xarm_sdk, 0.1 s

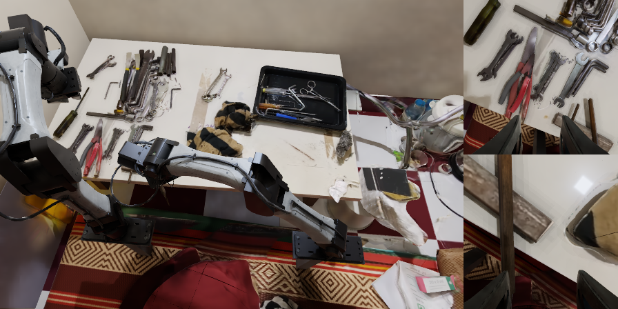R 169 192 79, 34 15 -93, 53 -84 6, 49. L 292 443 269, 30 12 -95, 39 -92 0, 31. Camera -183 -30 863, 49 2 -87, 8 -100 2
right.set_servo_cartesian([168.8, 191.9, 78.7, 176.6, -21.7, 33.6])
right.set_gripper_position(423)
left.set_servo_cartesian([291.9, 442.9, 269.2, 179.9, -18.9, 22.8])
left.set_gripper_position(264)

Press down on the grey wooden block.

right.set_servo_cartesian([168.6, 190.0, 115.5, 178.4, -24.9, 32.9])
right.set_gripper_position(425)
left.set_servo_cartesian([292.1, 442.8, 269.4, 180.0, -18.9, 22.8])
left.set_gripper_position(271)
